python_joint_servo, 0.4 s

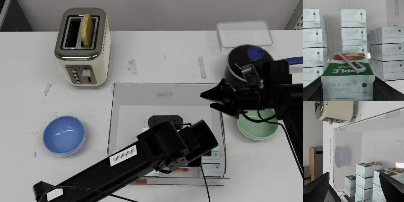R joints 5 98 92 -54 -54 27, 372 -146 210, 27 83 -49, 4 -52 -85, 70. L joints -65 113 125 -85 -17 -58, 228 -49 183, 32 -12 -94, -5 -99 11, 50. Camera -24 6 898, 50 1 -87, 0 -100 -1
right.servo_j([0.092, 1.713, 1.607, -0.951, -0.946, 0.463])
right.gripper.move(0.070)
left.servo_j([-1.126, 1.968, 2.189, -1.491, -0.291, -1.016])
left.gripper.move(0.050)

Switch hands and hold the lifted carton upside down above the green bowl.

right.servo_j([0.097, 1.689, 1.550, -0.783, -1.062, 0.634])
left.servo_j([-1.128, 1.791, 1.931, -1.132, -0.548, -0.860])
left.gripper.move(0.039)
